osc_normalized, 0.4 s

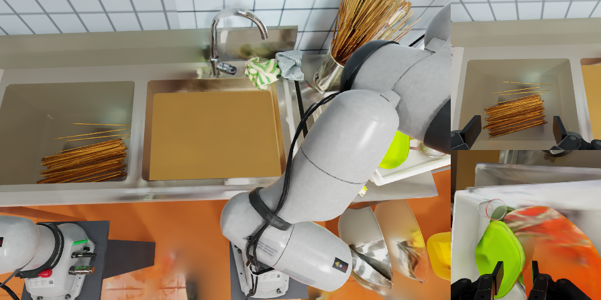R 330 -747 227, -18 54 -82, 25 -78 -57, 40. L 345 362 389, 45 0 -89, -1 -100 -1, 90. Camera -11 -193 882, 35 -1 -94, -2 -100 0

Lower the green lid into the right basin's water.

[-0.026, 0.042, -0.071, 0.013, -0.011, -0.055, 0.10, 0.000, 0.000, 0.000, 0.000, 0.000, 0.000, -1.00]
